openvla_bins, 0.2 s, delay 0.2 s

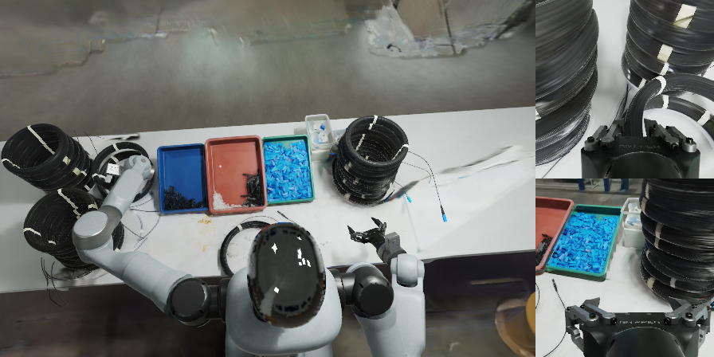R 364 170 1250, -25 -41 88, 95 -29 14, 102. L -692 35 1382, -69 23 68, 0 -94 33, 31. Camera 1371, -2 -48 -88

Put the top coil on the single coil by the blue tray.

128 128 128 128 128 128 255 128 129 133 128 128 128 0
